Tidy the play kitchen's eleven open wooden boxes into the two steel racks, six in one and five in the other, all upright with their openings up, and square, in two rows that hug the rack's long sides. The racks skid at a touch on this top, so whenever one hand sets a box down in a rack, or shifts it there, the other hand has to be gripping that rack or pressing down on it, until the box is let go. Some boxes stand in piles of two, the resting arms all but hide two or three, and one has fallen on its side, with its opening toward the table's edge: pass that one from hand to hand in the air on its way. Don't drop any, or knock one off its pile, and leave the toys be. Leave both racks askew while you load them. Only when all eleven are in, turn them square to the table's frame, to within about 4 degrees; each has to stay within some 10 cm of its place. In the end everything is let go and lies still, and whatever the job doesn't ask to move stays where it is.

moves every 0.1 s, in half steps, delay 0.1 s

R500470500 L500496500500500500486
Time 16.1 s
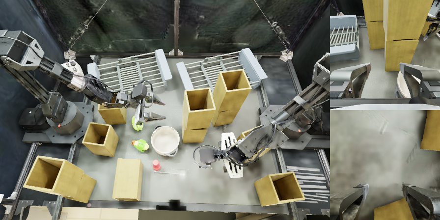C561 R549698303492598517508517402055 L493676347593537497503501600054

R500440498 L500492498500500500486
R496408498 L502488500500500500478
R490388494 L504480500502500498485
R492380492496498504494 L506474502502500496478
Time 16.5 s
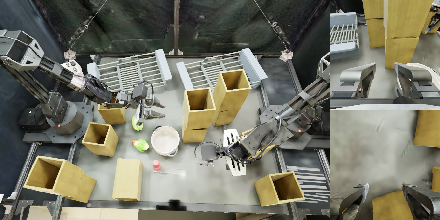C561 R550685304495598518507519402054 L493677347592539497503501600024

R492380492496498504494 L510470502504502496485
R492376500496498504495 L519470511510502498485
R494372506496498504500 L525472523518502499492
R497372526494500504500 L542478548534502506500
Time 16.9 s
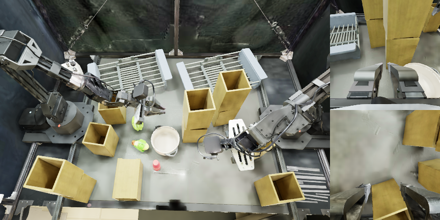C561 R550668304495598518509518402048 L494676349591541498504496600002

R500372542492500504500 L557486569547504512500
R503378570490502502500 L564494585553508520500
R506384586488500501500 L565498595555510525500
R511396606484500499500 L561496599555516527500
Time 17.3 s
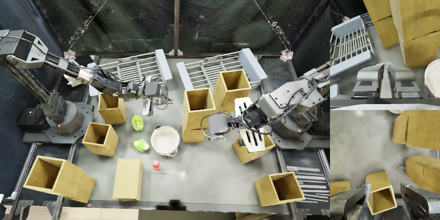C561 R551649315496599513511514402048 L503676362586551508513463592001

R516406619484500499500 L557494599551518530500
R516414625484502499500 L549490604551524530500
R518418623484502499500 L545488604552528532500
R514458591486502501500 L535486604546534532500
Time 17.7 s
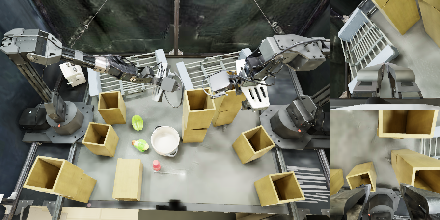C561 R555634338500600503511503401048 L512678382574566516541438567001

R509498562490502502500 L533482603539536530500
R503508526 L525478601533538526500
R500506510 L519474597531542527500
L514474591529546523500
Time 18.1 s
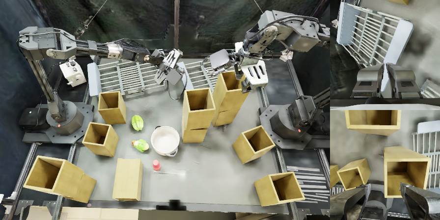C561 R555635344500600500511500401048 L515677398564575515566436539001

R500496502 L508478590525548521500
R500496502 L505506562517534513500
R500496502 L506528536508520506500
R500496502 L509516512502508498500
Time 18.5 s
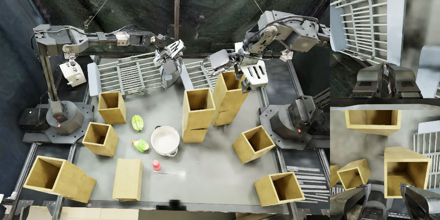C561 R555635344499600500511500401048 L514682410557582510581442514001

L512494501
L510482502
L508482500
L506480502
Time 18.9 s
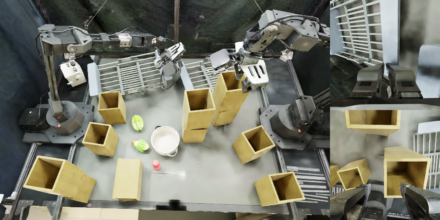C561 R555635344499600500511500401048 L515683410557581510580442513001

L506482502
L506482502
L506484502
L504486502
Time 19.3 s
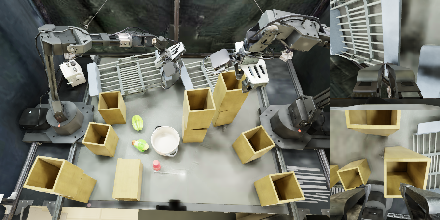C561 R555635344499600500511500401048 L515683410558581509580441514001

L502488502
L502488500
L500490502
L500492502
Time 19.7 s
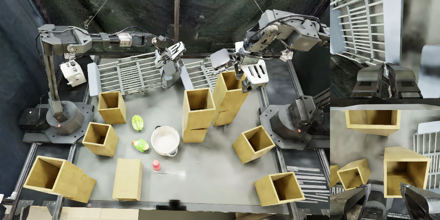C561 R555635344499600500511500401048 L515682410558581509580441514001

L502494500
hold
hold
hold
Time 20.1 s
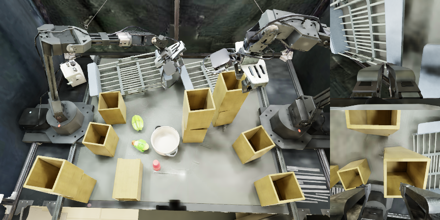C561 R555635344499600500511500401048 L516681410559580510579440513001

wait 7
R500524500 L500512500
R500548500 L500526500
R504564500500502498486 L500534498
R506570500500500498486 L496544498
R506564502500502498483 L492556496498500506500
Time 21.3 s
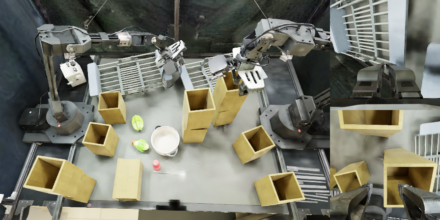C561 R555643344498600500511500401035 L517681411561578511577438512001

R504558500500500498490 L490562496496500506500
R506538502502500498495 L492568494496500506500
R506520502 L492572494496498506500
R508510500 L490560494496498506500
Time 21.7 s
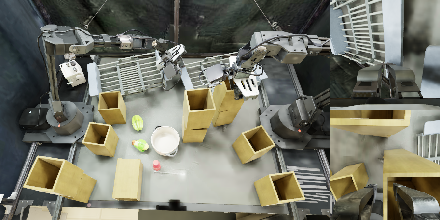C561 R555649344498600500511500401025 L517685411562578512577437511001

R506508500 L488552493494500508500
R506506500500500498475 L484552493494500510505
R506506498500500498475 L484552491494500510505
R506504500500500498489 L483554489495500512505
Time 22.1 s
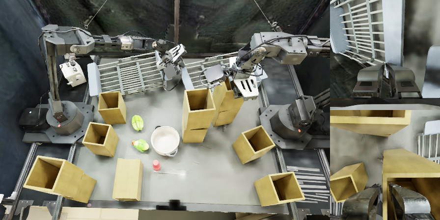C561 R555650344498600500511500401006 L518685412563577512576436511001

R504502498500500500495 L484552491494500510500
R502504502500502498495 L484550493494500510500
R502502500500502498495 L486552491494500510500
R502468504 L484552493494500510500
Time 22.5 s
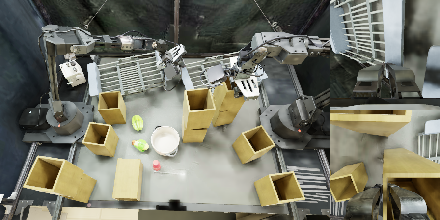C561 R555650344498600500511500401006 L518685412563577512576436511001

R502430506 L484552491494500510500
R514414549500496502495 L485552489494500510500
R528416593500496504495 L484552491495500512500
R542438632500498504495 L484552491495500512500
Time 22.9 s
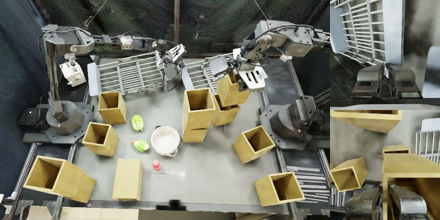C561 R559640351502600499515499401006 L518685412563577512576436511001

R549454644502498506495 L484552491494500510500
R553472646502496506495 L484550491494500510500
R553486648 L484550491492500510500
R551504646502498502495 L484552491494500510500
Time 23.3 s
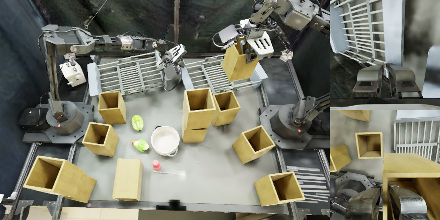C561 R568635376500600499518499402006 L518685412563577512576436511001

R551518648502496502495 L483554489495500512500
R549536642502496504495 L484552491494500510500
R548550636502496504495 L484550491494500510500
R539580604 L484550491494500510500
